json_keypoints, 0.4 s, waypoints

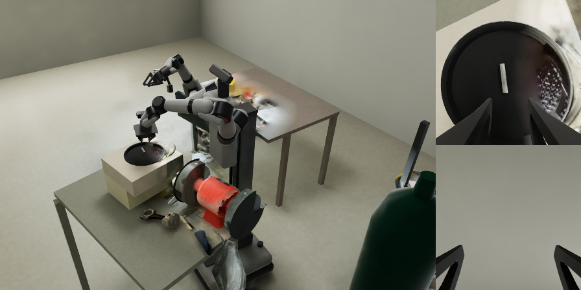R 334 -267 449, 93 7 -36, 7 93 35, 90. L 462 -5 291, 1 -35 -94, -99 12 -5, 35. Base. Camera 916 1507 1316, -41 -72 -56, -87 49 0
{"right": {"points": [222.3, -275.4, 493.0, 329.9, -318.5, 430.1, 337.5, -216.2, 468.5]}, "left": {"points": [460.9, 37.2, 402.9, 434.7, -1.9, 289.1, 489.1, -8.5, 292.1]}, "base": [0.0, 0.0, 0.000]}

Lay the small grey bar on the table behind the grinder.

{"right": {"points": [222.3, -275.4, 493.0, 329.9, -318.4, 430.2, 337.6, -216.4, 468.5]}, "left": {"points": [474.0, 22.9, 393.2, 447.7, -25.2, 283.0, 502.5, -24.3, 283.2]}}
